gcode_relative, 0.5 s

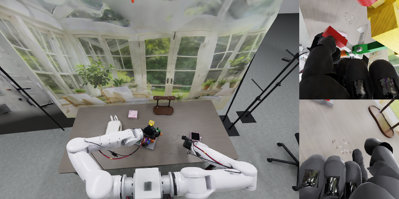R 407 -325 112, 88 47 -3, 1 4 100, 17, tips -14 -138 204, -3 -155 195, -10 -118 108, 4 -116 106, 15 -113 97. L 346 -77 267, -33 -48 -81, 72 -68 12, 0, tips 2 152 191, 2 143 171, -8 128 111, 4 125 96, 20 119 86. Camera -103 -8 1268, 65 -3 -76, -5 -100 -1

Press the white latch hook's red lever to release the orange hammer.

T1 G91 G1 X0.0 Y0.0 Z0.0 A0.0 B0.0 C0.0 S19.4
T2 G91 G1 X-0.2 Y0.4 Z-1.5
